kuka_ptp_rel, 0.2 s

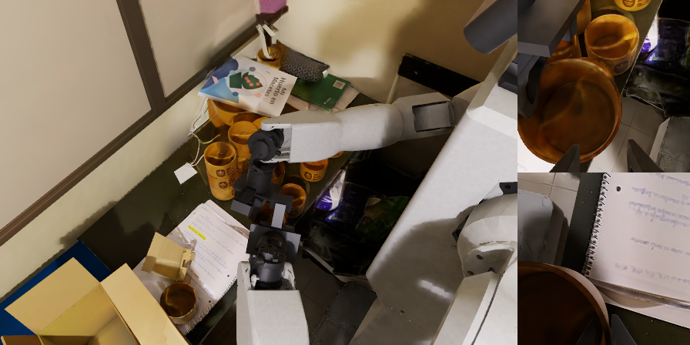R joints -28 -28 54 106 28 -42 81, 430 52 144, -10 38 -92, 97 24 -1, 8. L joints -10 49 -28 -133 16 44 26, 344 67 197, 32 -66 -68, -91 -42 -3, 27. Camera 134 404 974, 36 -46 -82, -79 -62 0

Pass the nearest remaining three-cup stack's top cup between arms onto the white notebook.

R: PTP_REL {A1 -0.06, A2 0.35, A3 0.31, A4 -0.19, A5 0.31, A6 -0.35, A7 -0.03}
R: GRIP(0.0)
L: PTP_REL {A1 0.48, A2 0.52, A3 -0.57, A4 0.06, A5 1.07, A6 -0.24, A7 -1.00}
L: GRIP(28.2)
